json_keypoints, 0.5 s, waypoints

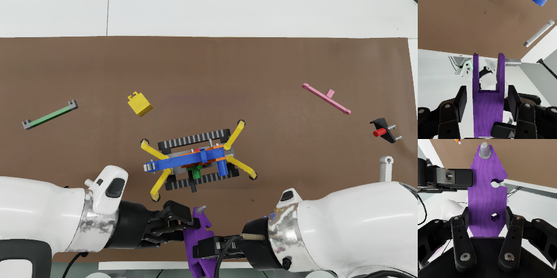R 289 2 302, -35 69 -64, -25 -72 -64, 55. L 325 43 284, -26 -72 -64, 58 -65 49, 53. Camera 462 0 748, 11 0 -99, 0 -100 0
{"right": {"points": [330.3, -80.9, 378.8, 298.3, 28.8, 326.5, 279.5, -25.1, 278.3]}, "left": {"points": [357.0, 129.8, 360.9, 346.4, 19.4, 302.3, 304.2, 66.8, 266.2]}}

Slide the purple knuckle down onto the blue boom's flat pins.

{"right": {"points": [330.3, -80.9, 378.8, 293.2, 14.3, 313.5, 284.6, -10.6, 291.3]}, "left": {"points": [354.0, 127.3, 356.1, 346.0, 16.2, 298.3, 303.5, 62.8, 261.0]}}
